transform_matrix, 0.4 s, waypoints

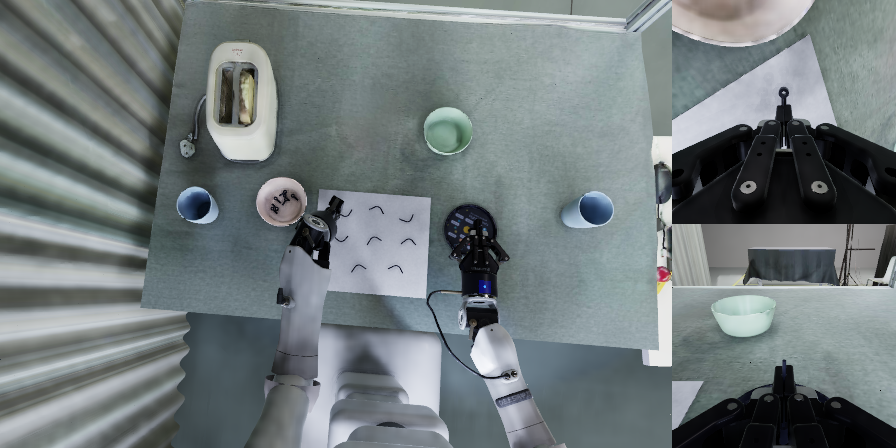R 467 -178 60, 99 -2 -17, -2 -100 0, 4. L 475 145 28, 40 -24 -89, 79 -40 46, 3. Camera 298 130 1049, 15 1 -99, 6 -100 0
right matrix: 0.169 -0.016 0.985 0.467 0.000 -1.000 -0.016 -0.178 0.986 0.003 -0.169 0.060; gripper: 0.004
left matrix: 0.463 0.794 0.395 0.475 0.886 -0.397 -0.240 0.145 -0.033 0.461 -0.887 0.028; gripper: 0.003

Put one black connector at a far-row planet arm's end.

right matrix: 0.168 -0.017 0.986 0.467 0.001 -1.000 -0.017 -0.178 0.986 0.004 -0.168 0.060; gripper: 0.000
left matrix: 0.462 0.794 0.395 0.478 0.886 -0.396 -0.242 0.142 -0.036 0.461 -0.886 0.021; gripper: 0.000
